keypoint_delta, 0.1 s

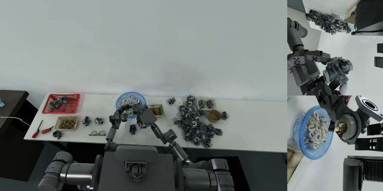R -43 1018 566, -48 62 62, 2 71 -70, 43, tips -58 -68 135, -84 -141 146, -40 -122 128, -6 -90 64. L -115 1056 571, 90 -44 2, 26 56 79, 109, tips -60 56 144, -86 178 130, -66 206 125, -11 105 33. Camera 1284, 0 82 57, 100 0 0

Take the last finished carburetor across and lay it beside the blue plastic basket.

R501501501502515486501486515t500501501i500500500m500500500r500500500 L509497500503504501499497496t500500500i500499500m500499500r500500500
